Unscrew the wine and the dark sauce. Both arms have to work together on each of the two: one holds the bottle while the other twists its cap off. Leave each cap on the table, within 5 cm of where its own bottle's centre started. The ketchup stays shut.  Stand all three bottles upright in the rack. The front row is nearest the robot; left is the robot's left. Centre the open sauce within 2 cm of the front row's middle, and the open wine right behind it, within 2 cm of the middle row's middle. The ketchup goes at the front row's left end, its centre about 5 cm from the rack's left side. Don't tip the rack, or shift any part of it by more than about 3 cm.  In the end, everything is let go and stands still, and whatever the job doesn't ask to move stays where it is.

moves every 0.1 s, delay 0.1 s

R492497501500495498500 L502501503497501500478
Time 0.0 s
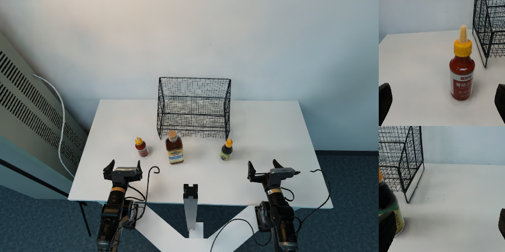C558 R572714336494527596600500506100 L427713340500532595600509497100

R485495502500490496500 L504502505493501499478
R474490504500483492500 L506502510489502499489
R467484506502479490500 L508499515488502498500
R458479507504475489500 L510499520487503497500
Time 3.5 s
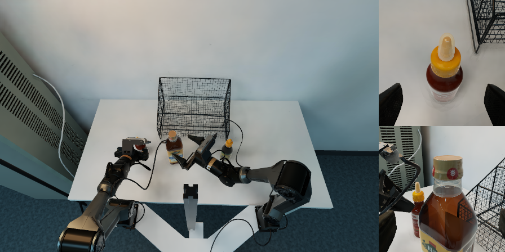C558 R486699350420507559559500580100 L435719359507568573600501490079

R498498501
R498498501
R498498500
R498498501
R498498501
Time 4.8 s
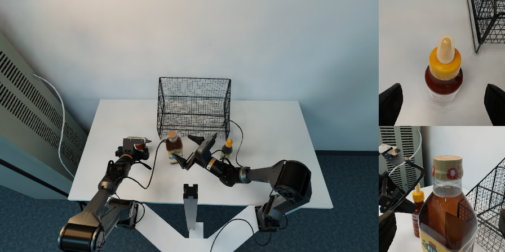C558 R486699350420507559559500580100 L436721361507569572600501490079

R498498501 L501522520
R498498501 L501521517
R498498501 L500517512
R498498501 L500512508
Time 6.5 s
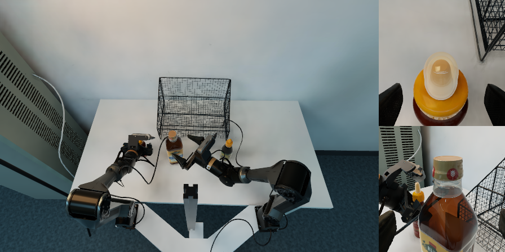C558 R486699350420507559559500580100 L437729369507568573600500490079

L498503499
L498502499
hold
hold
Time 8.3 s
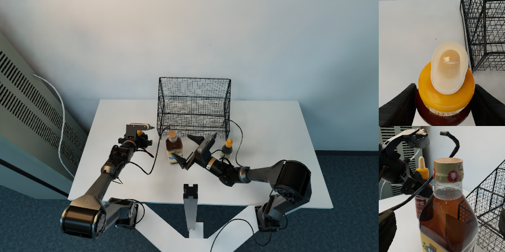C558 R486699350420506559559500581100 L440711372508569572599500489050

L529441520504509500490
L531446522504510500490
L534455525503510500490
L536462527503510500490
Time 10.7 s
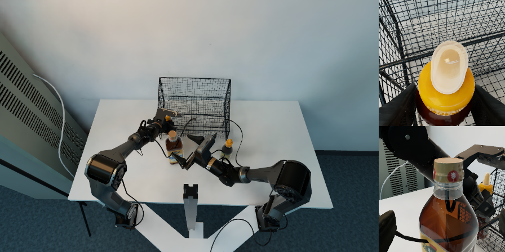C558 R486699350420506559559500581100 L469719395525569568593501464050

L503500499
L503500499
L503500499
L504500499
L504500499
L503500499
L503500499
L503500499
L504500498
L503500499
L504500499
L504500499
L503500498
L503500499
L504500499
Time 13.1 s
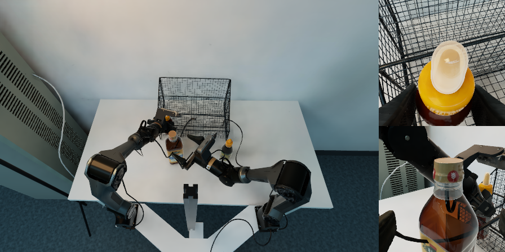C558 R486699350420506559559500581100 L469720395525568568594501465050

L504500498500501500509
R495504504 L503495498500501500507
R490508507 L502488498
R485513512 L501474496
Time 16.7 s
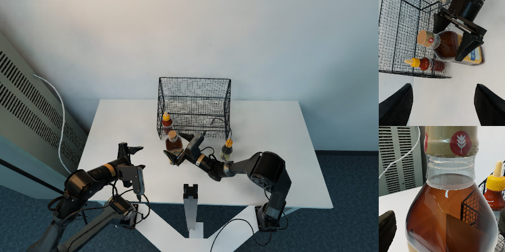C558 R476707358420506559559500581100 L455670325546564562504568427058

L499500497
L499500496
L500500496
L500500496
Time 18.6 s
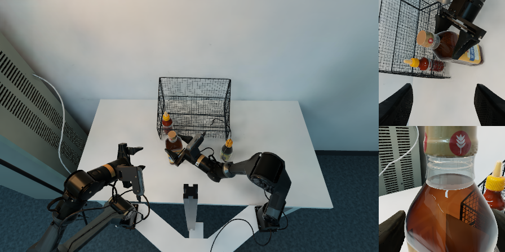C558 R476707357421506561561498580079 L455670325547564561504568427058

R482498475517499488490 L500510500497500502500
R480499473518499486490 L501520502495500504500
R479501473518500486490 L501533504490499506500
R480503473518500486490 L502540505487499508500
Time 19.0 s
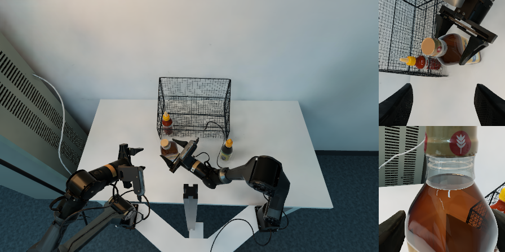C558 R470707350421506561558478578079 L454673325545567560503566425058

R481505475517501487490 L501542503483500510500
R483505477516501488490 L500542500480501511500
R487505482513501491490 L502532500485502508500
R489505486511501493490 L504523501491501504500
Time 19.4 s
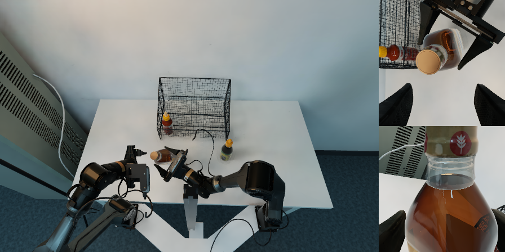C558 R463708341421508561552455573079 L454686326535580549497553415058

R494502493507502496490 L504512501496501501500
R498500499503502498490 L503506502
L501502503
R501498502 L502502502
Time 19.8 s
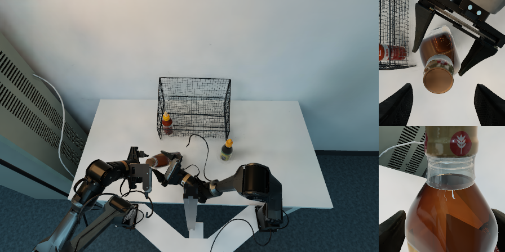C558 R461710338421508561548447570079 L454690326534583544495548413058

R501498502 L503502501
R501498502 L503502501
R501499502 L502502502
R501498502 L501501502
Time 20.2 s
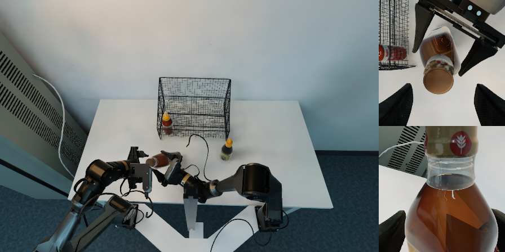C558 R461710338421508561548447570079 L455690326534583544495548413058

R501498502 L501502502
R500498502 L502502502
R500498502 L502501502
R500498502 L502501502
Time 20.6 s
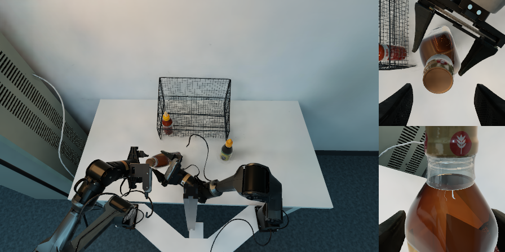C558 R461710338421508561548447570079 L454690326534583544495548413058

R500498502 L502501502
R500498501 L503501501
L503501501
L502501502
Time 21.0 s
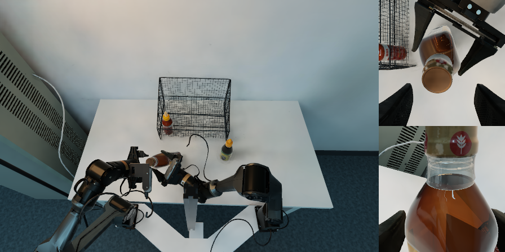C558 R461710338421508561549447569079 L455690326534583544495548413058

L501501502
L501501502
L502501502
L502501502
L502501502
L502501502
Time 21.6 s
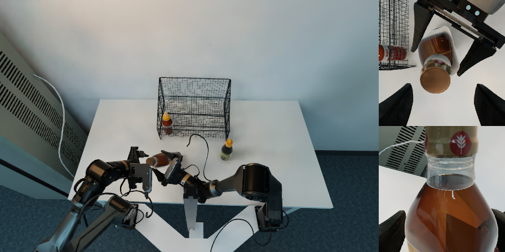C558 R461710338422508562549448569079 L455690326534583544495548412058

L502501502
L502501502
L502501502
L505504506499500501500
L508506510498500502500
L508509512
L507512513499498502500
L505511510
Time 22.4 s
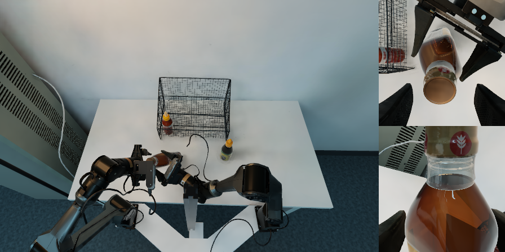C558 R461710338422508562549448569079 L457692329533585542494546411058

L502510507
L500506504
L500503502
L500502502
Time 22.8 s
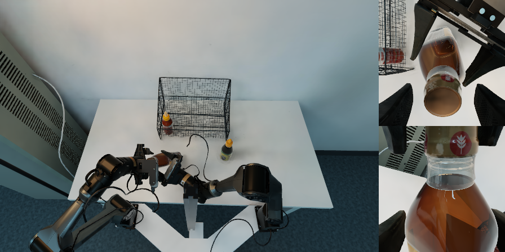C558 R461710338422508562549447569079 L458695330532585542495546411058

L499501502
hold
hold
L500501501500501500460
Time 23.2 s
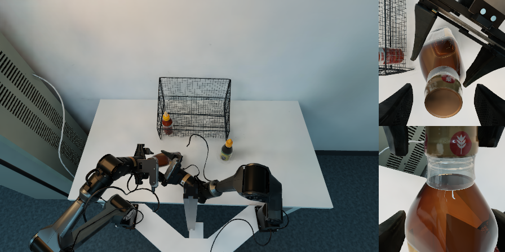C558 R461710338422508562549447569079 L458695330532585542495546411058

L500501501500501500460
L500501500500500500460
L501501500500500500466
L500501500500500500466
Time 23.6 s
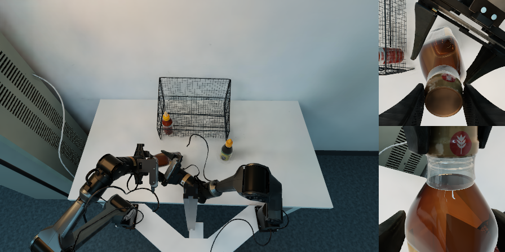C558 R461710338422508562549447569079 L458695331532585542495546411036

L500501500500500500466
L500501500498494497490
L500501500495488494490
L500501500490475487490
L500500500486463481490
L501500500481449474490
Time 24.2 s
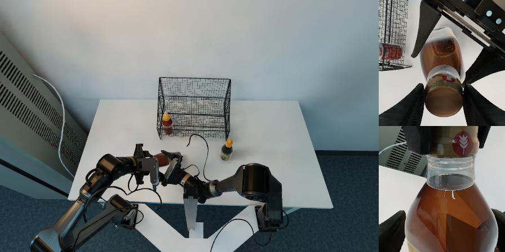C558 R461710338422508562549447569079 L458695331532585542507542409036

L501500500477439469490
L500499500476434467490
L500499500476434467490
L499498500477434467490
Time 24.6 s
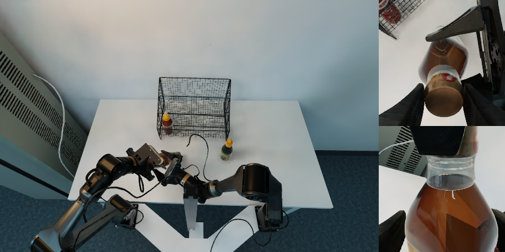C558 R461710338422508562549447569079 L458695331532586541571507430036

L499497500477435468490
L499496500477435468490
L498497500477435468490
L498499500476434467490
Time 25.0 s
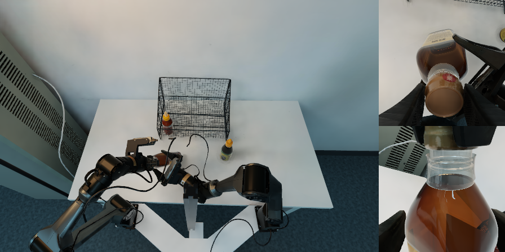C558 R461710339422508562550448569079 L457694331533585540594465498036

L498500500476434467490
L498500500476435468490
L498501500476435468490
L497496497483456479490
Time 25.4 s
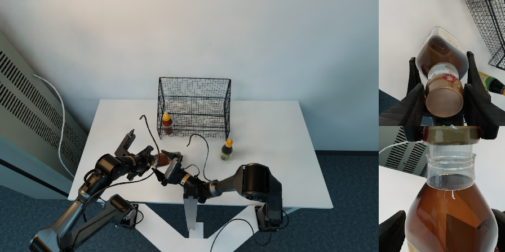C558 R461710339422508562550448569079 L457693331534585541552447567036

L495491495491476489490
L494489493497492497490
L493488493
L494491495
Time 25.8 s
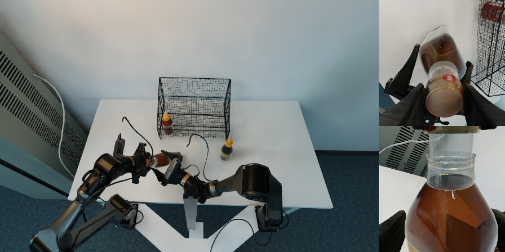C558 R461710339422508562550447569079 L456692330534585540522451585036

L495493496
L496495497
L497496497
L497496497
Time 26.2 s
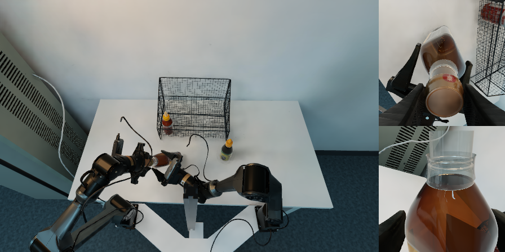C558 R461710339422508562549447569079 L456691329534585540521452585036

L497496498
L496496498
L497496498
L497496498
L497496498
L497496497
L497496497
L497496498
L497496498
L497496498
L497496498
L497496498
L497496498
L497496498
L498496498
L499497499
hold
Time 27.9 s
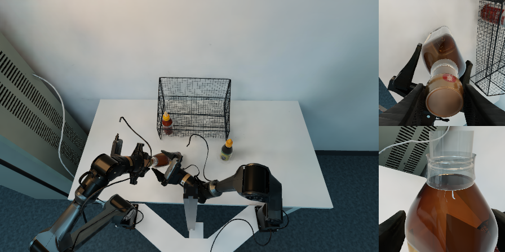C558 R461710339422508562549447569079 L455690329534585540521452585036

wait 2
R506497508495500504490
R511494515490499508490
R518483527484499515490
R523474535481500521490
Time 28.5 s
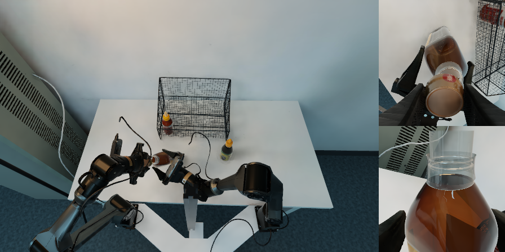C558 R463709341421507561551453572079 L455690329533585541521451585036

R525461540482500527490
R526449540485499531490
R522432533491498532490
R519414526497497533490
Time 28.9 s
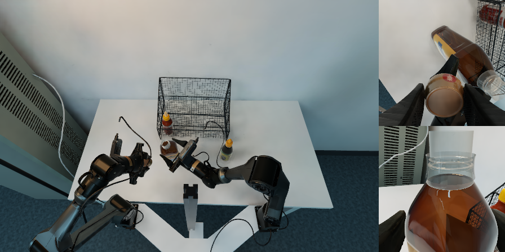C558 R472707353421506561559484579079 L455690329533585541521451585036

R516401518503496529490
R515392511507494525490
R513385505510493521490
R513383502511493519490
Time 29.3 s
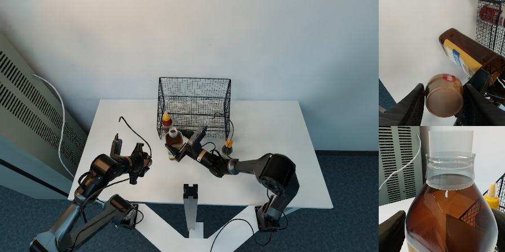C558 R477696359418503558558499582079 L455690329533585541521451585036

R515381501510495518490 L503507504498506505490
R517380501509496518490 L507514509496511510490
R518381505509498517490 L512526515494520516490
R520382508509499517490 L516533520492526519490
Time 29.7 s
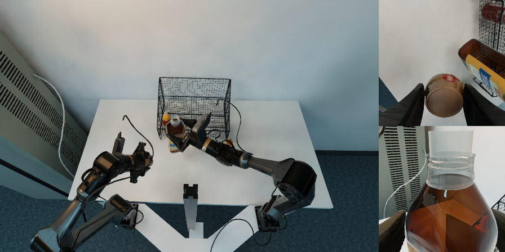C558 R480678361416503553554500584079 L456692330531588537529454584036

R522388515510502516490 L520541526492533521490
R523393520511504515490 L523545529492537521490
R524400527511507514490 L526550531492541519490
R524405531511508513490 L526553533492543517490
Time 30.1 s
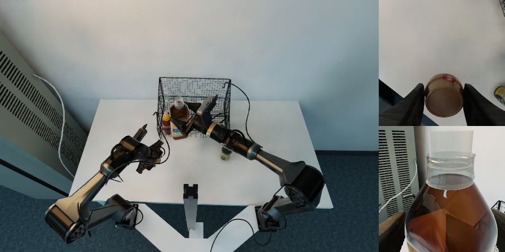C558 R485663370419502558558500581079 L462705338518597519566474571036

R523413535510508512490 L526556534493544515490
R521421536509508512490 L526557533494544513490
R520431535508507511490 L525557531496541510490
R518436533508507511490 L523556530497538507490
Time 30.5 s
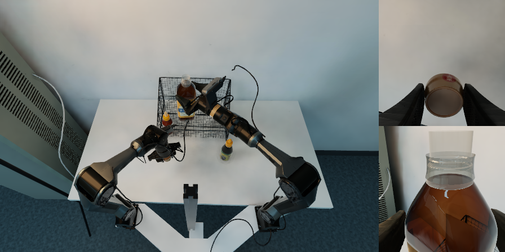C558 R492652387427502568568498573079 L471723348505600504594494533036

R517440529508505510490 L519553526498532505490
R516442526508504510490 L516550522498527503490
R514446518509501511490 L510543513499517502490
R511449511509499511490 L506538507500508501490
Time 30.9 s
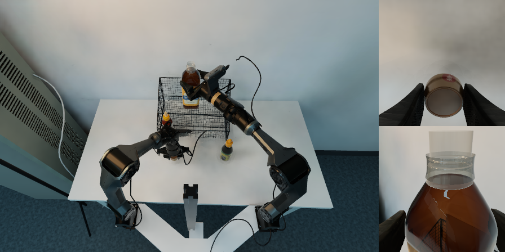C558 R497652402434504575575498566079 L477740355499600499600500499036

R507454500510495511490 L503528503
R503456491511491511490 L500523500
R501450484511491511490 L498515498
R500446481511493511490 L497510497
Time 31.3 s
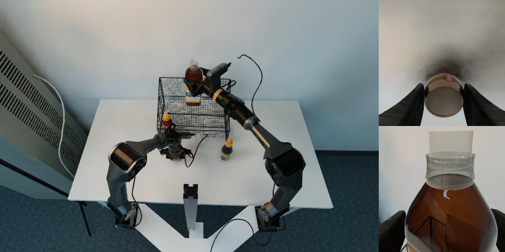C558 R499657408434504575575499566079 L479748357500600500600500495036

R501443481510495511490 L497508497
R501442481510496511490 L497507496
R502442482510496511490 L497507496
R502442482510496511490 L497507496
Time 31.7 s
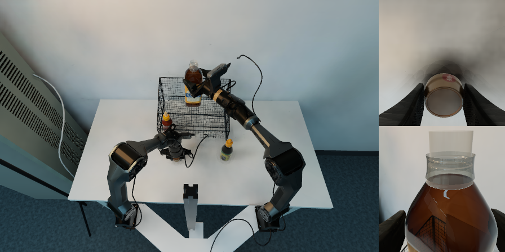C558 R499657408433504574574499568079 L479748357500600501600500495036

R502442482510496511490 L497507497
R502442482510496511490 L497506497
R502442482510496511490 L497506497
R502442482509496511490 L497506497
R502443482509497511490 L497506497
R502443483510497511490 L497507496
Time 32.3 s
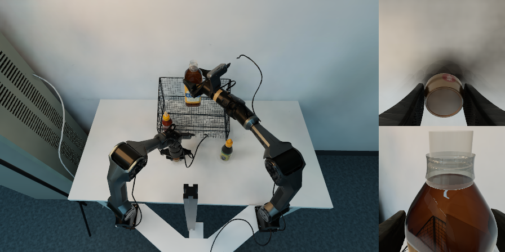C558 R499657408432504573573498568079 L479748357500600500600500495036

R503442483510497511490 L498506497
R504442483510497511490 L498504498
R503442483509497511490 L499502499
R503442483510497511490 L499502499
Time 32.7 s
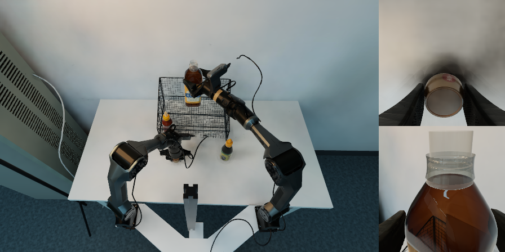C558 R499657408432504573574499568079 L478749356499600500600501495036

R503442483510497511490 L499502499
R503442483510497510490 L499502499
R503442483509497510490 L499502499
R503442483509497511490 L499502499
R503442483509497511490
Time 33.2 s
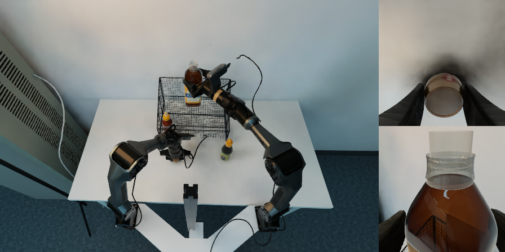C558 R499657408432504573573498568079 L478750356499600500600501495036

R504441484510497511490
R504441484510497511490
R503441483510497511490
R503441483510497511490
R503441483510497511490 L500500500500500500540
R503441483510497511490 L500500500500500500540
